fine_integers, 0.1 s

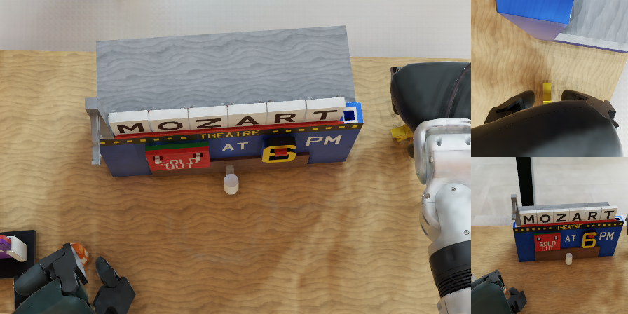R 432 -198 103, -1 11 -99, 97 24 2, 34, tips -27 57 126, -27 99 124, -58 39 54. L 271 154 102, 78 4 -62, 4 -100 0, 39, tips 15 55 127, 15 98 125, 46 35 50. Camera 144 -8 880, 31 0 -95, 2 -100 0
43204,-19806,10270,-18880,-24090,-1286,3370,-2716,5708,12566,-2735,9879,12359,-5777,3910,5352,27133,15370,10249,-28095,-617,-13559,3855,1482,5509,12693,1459,9810,12533,4640,3493,5043

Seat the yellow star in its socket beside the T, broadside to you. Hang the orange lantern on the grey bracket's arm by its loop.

42985,-19819,9889,-18862,-24056,-1143,3190,-2714,5719,12567,-2734,9875,12358,-5776,3910,5351,28198,15868,9943,-27978,-815,-13587,4428,1475,5556,12687,1459,9808,12533,4640,3493,5041
